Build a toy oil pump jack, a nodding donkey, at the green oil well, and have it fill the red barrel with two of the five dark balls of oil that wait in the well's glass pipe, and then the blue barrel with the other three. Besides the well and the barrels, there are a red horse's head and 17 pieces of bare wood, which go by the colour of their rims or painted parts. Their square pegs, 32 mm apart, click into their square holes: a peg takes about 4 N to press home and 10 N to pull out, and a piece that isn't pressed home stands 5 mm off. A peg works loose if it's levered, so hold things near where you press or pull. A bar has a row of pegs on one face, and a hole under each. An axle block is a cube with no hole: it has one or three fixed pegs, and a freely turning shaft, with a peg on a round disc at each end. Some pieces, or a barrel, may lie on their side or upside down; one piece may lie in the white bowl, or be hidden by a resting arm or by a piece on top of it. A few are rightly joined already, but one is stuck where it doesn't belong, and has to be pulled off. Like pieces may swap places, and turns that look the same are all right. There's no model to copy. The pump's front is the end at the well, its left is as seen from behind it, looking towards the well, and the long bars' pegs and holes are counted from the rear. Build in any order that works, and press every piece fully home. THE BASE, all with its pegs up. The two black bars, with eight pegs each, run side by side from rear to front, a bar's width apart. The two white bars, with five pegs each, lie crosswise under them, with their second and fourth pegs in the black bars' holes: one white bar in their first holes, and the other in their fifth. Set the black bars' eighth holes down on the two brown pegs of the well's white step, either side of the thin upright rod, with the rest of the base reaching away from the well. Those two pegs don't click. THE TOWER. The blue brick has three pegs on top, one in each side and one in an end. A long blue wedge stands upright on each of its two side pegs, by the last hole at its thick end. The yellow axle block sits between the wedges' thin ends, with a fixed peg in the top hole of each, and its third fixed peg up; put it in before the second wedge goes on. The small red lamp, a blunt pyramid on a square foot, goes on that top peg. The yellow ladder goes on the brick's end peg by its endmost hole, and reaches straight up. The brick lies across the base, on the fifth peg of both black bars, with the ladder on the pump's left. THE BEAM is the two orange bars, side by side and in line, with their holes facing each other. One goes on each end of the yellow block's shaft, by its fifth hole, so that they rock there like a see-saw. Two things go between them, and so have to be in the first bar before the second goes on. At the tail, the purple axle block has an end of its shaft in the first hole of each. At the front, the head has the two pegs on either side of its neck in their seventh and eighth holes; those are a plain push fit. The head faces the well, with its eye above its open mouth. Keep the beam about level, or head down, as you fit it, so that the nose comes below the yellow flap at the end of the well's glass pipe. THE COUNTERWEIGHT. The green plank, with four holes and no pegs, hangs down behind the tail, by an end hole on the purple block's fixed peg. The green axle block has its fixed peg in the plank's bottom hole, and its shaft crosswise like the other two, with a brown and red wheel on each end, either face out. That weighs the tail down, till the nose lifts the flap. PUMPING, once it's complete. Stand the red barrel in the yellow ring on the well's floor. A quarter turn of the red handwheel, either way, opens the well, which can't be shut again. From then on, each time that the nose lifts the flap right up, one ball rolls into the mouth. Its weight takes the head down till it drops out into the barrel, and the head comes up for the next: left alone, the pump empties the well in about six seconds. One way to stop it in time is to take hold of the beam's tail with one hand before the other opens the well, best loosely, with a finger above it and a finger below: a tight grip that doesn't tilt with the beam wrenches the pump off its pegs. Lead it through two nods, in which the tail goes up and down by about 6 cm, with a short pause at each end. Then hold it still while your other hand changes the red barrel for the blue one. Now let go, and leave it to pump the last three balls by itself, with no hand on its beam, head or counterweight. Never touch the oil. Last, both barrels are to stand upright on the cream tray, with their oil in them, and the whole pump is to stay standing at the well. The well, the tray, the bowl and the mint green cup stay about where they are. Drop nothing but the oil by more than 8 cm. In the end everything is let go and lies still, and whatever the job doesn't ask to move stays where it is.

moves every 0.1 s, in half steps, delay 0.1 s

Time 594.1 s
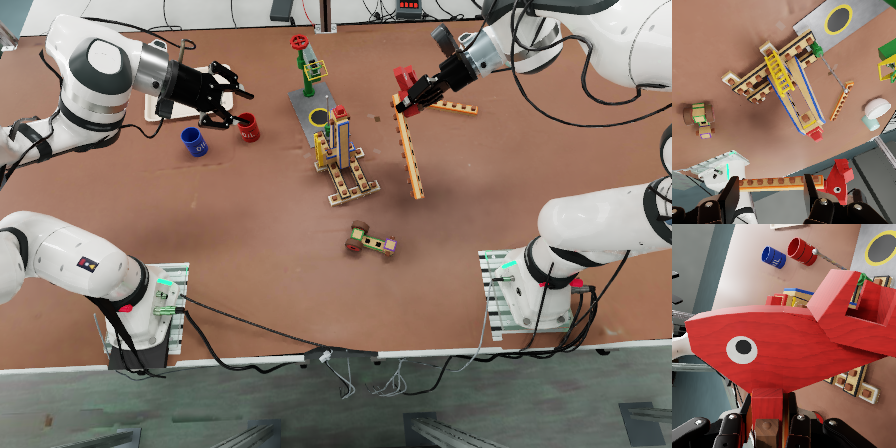C567 R535680400421557475544579542031e622585316 L451667389578562509513470595057e359591277

R441456489519482523490 L526482465479472479500
R435452486523480525490 L528480464475470477500
R446460491519484523490 L520484469479474481500
R441458489521482523490 L520484467477472481500
